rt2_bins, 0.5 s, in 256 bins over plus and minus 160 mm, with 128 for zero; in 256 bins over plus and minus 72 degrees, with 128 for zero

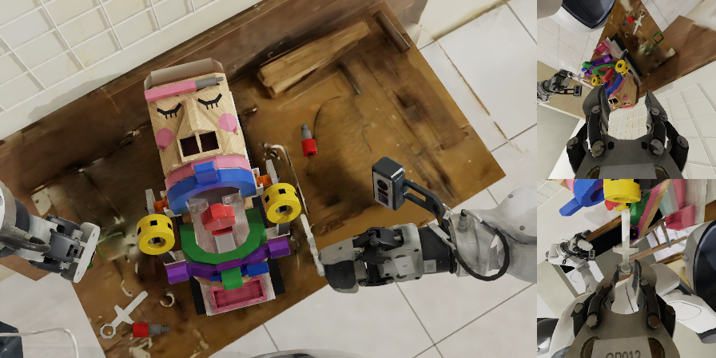R 278 -99 248, 14 98 -14, -44 -6 -90, 22. L 348 178 388, -3 -19 -98, 55 82 -17, 62. Camera 175 1 1114, 25 -6 -97, -25 -97 0

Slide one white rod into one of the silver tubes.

0 135 139 128 132 130 127 237 128 128 128 128 128 128 130
